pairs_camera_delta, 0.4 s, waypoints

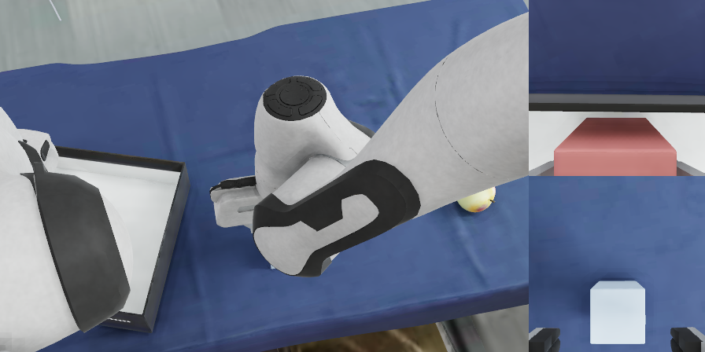R 32 64 948, 0 53 85, 99 -14 9, 76. L -352 74 1012, 0 52 85, 15 -84 52, 42. Camera 939, 0 -52 -85

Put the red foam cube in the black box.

R: position x=+0 y=+8 z=+12 grip=+1 | L: position x=+1 y=+1 z=-1 rotation rx=-0.1 ry=+0.0 rz=+0.0 grip=+36
